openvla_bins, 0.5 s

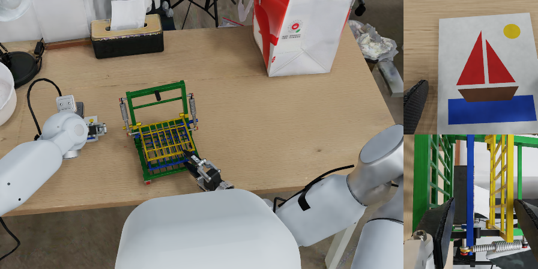R -40 61 1172, -68 -59 45, 0 -61 -80, 44. L -341 -8 1326, -11 -2 99, 98 -14 11, 89. Camera 1037, 0 -62 -78

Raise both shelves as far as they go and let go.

128 128 128 128 128 128 116 127 128 136 128 128 129 234
